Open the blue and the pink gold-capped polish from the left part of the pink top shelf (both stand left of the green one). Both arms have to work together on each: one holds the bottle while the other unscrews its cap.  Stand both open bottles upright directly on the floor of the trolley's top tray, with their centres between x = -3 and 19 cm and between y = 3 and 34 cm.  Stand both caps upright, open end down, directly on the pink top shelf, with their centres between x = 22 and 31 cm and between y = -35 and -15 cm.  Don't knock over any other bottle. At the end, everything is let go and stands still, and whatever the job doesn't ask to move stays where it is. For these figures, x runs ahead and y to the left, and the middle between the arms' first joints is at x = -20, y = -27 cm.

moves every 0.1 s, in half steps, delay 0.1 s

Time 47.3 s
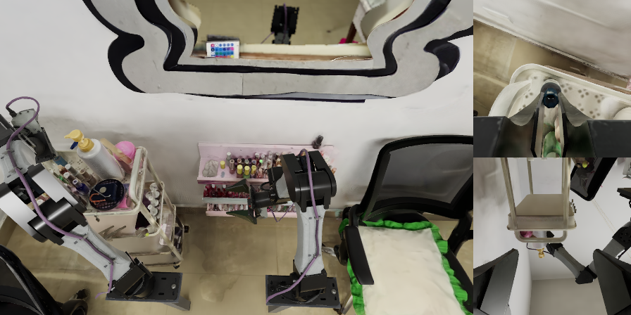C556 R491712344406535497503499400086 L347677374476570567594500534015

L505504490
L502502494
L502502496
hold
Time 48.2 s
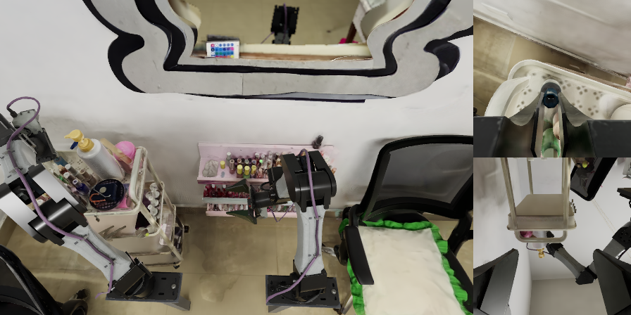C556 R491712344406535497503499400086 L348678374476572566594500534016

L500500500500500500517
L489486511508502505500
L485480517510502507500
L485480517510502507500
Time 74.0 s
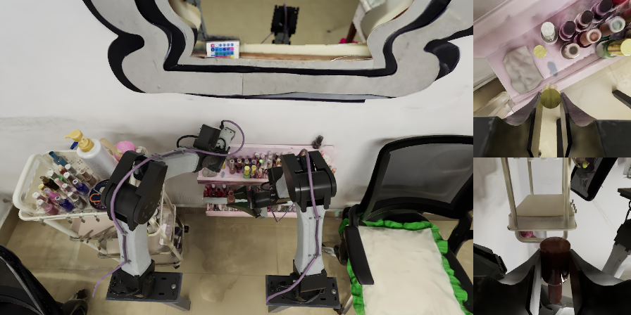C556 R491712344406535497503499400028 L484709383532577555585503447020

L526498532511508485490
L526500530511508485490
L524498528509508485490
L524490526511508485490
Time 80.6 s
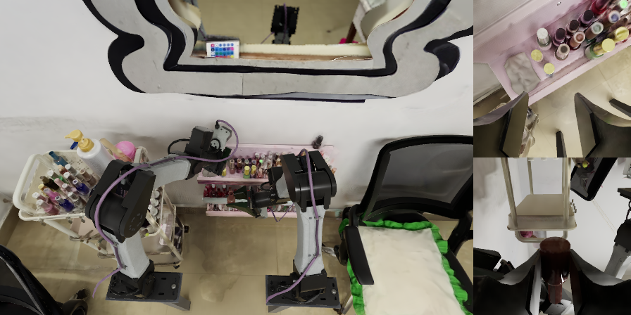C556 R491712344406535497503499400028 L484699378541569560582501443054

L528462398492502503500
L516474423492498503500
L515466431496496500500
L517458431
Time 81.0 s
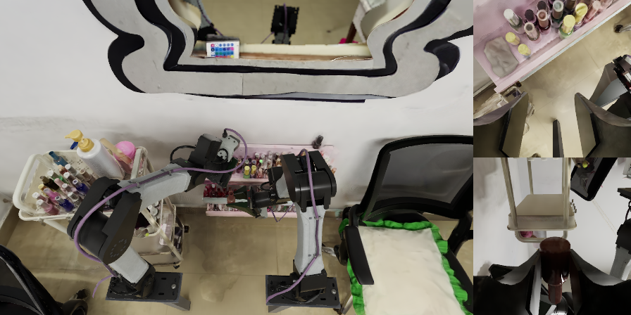C556 R491712344406535497503499400028 L489695365542572556579501439054

L525454416498496498500
L519458435
L515474437498496498500
L511492437
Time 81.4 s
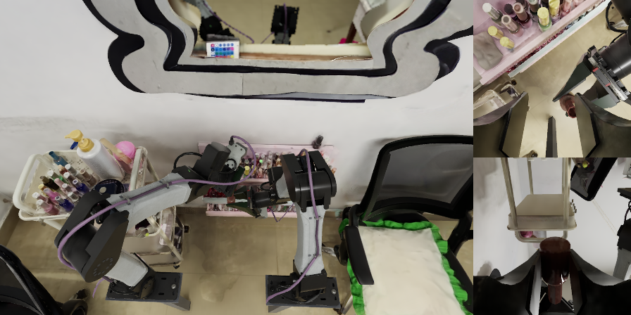C556 R491712344406535497503499400028 L494690355543571555578501438054

L511496437
L507502458
L499506484502492496500
L496512496504492496500
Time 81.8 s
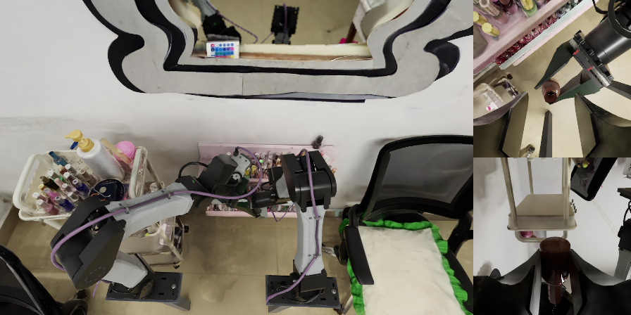C556 R491712344406535497503499400028 L496694346542574553578501437054

L504506502507494492500
L510498505507496492500
L512498505507496492500
L512502505505498492500
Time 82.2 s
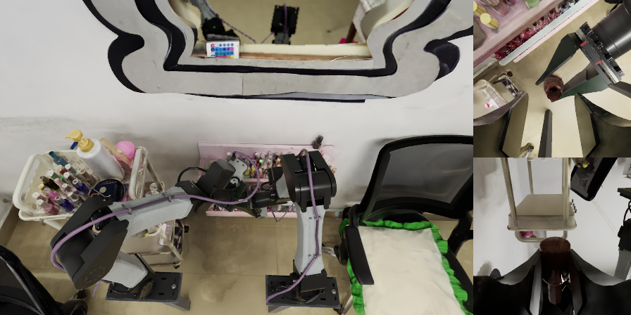C556 R491712344406535497503499400028 L494697345541574554579501439054

L510508503502498494500
L510510503
L510508503
L510500503502498494500
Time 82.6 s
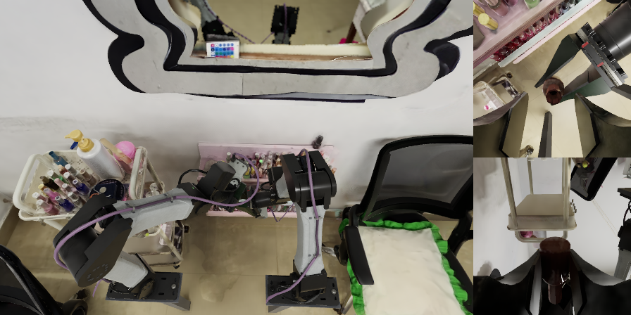C556 R491712344406535497503499400028 L494699346541573554579501439054

L508496501502498494500
L508492501502498494500
L508492501
L508492501
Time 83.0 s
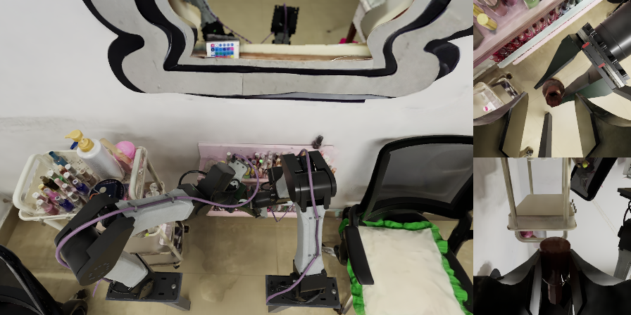C556 R491712344406535497503499400028 L494700346541573555579501439054

L508492501
L506492500
L506494498
L504496498
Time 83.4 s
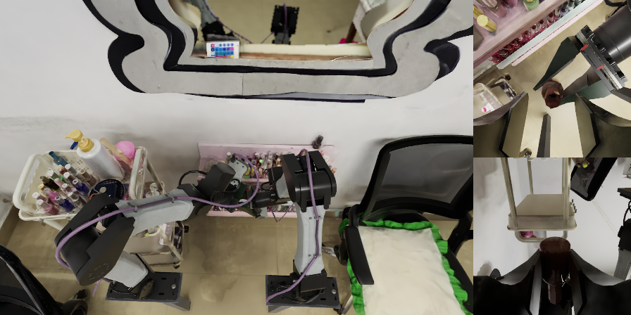C556 R491712344406535497503499400028 L495700346542572555579500439054

L502496500
L500496502
L498496502
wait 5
L500498500500500500460
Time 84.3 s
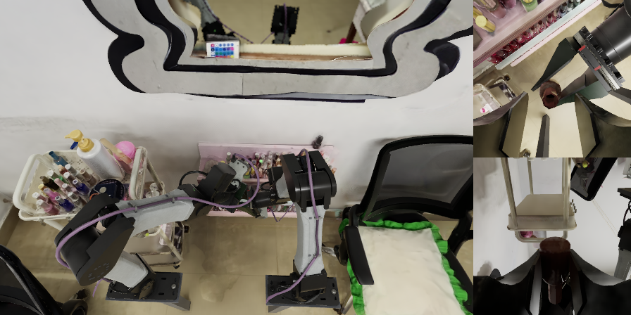C556 R491712344406535497503499400028 L495700346542572555580500439054

L500498500500500500460
L500498500500500500463
L500498500500500500484
L500498500500500500485
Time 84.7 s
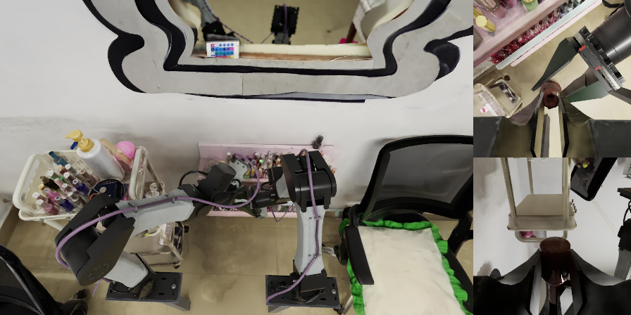C556 R491712344406535497503499400028 L495700346542572555580500439016

L500498500500500500485
hold
R500500500500500500516
R500500500500500500516
R500500500500500500514
hold
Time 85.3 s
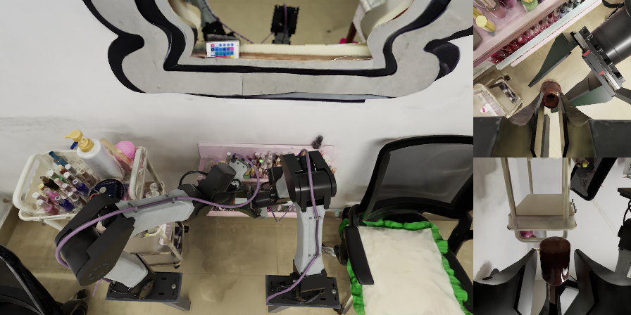C556 R491711344406535497503499400043 L495700346542572555580500439016

hold
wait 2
R500500500500500500540 L482480501500494500490
R500500502500500500540 L464462501500488500490
R500500500500500500527 L446444502500484500490
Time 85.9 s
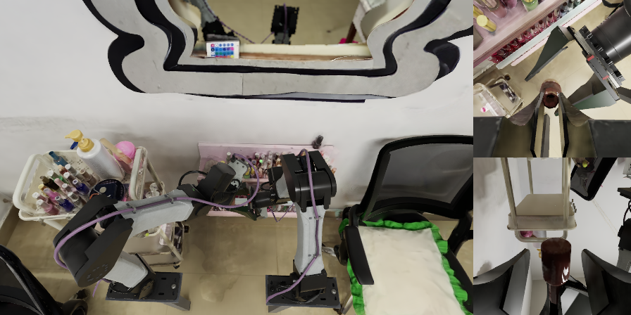C556 R491711344406535497503499400071 L495698345542572556580500440016

L434440503500480502490
L436452501498480504490
L438452497496480504490
L436446497496480504490
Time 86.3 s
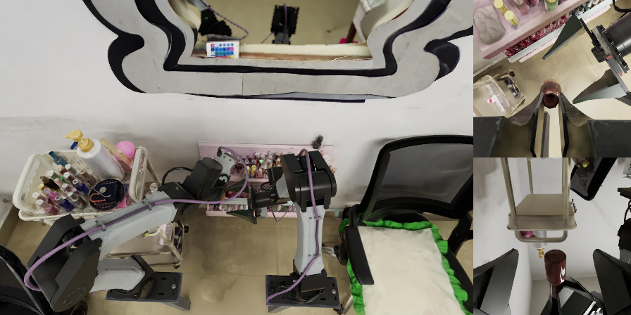C556 R491711344406535497503499400086 L486689345538571560585500447016

L432436499498478502490
L452452500498484502490
L452454496496484502490
L446454494494482504490
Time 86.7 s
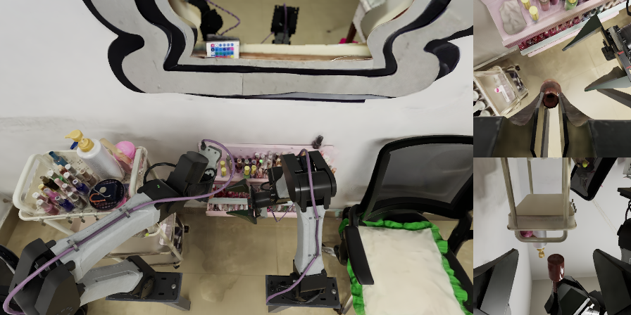C556 R491711344406535497503499400086 L477680344532570563589500455016

L434440495496478502490
L452448498500482500490
L450450494498484502490
L444454492496482502490
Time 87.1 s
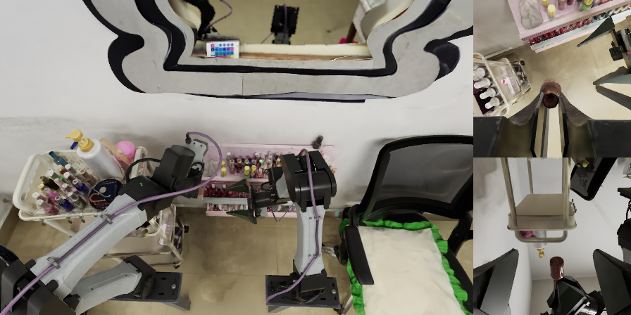C556 R491711344406535497503499400086 L469672343526570566593500463016

L432442493496478502490
L450450494498484500490
L448454492498486502490
L440458491496484502490
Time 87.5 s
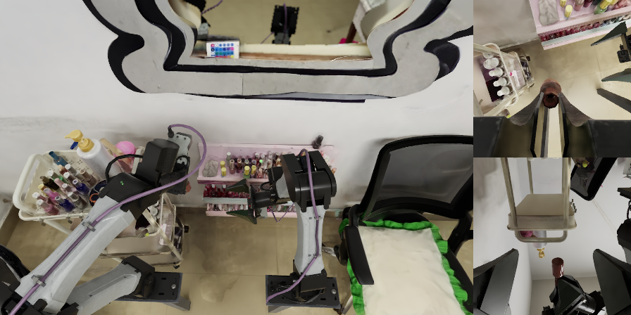C556 R491711344406535497503499400086 L460665343520570568596500472016

L429450490496482502490
L452458492498490500490
L453462490498492500490
L447468488496492500490
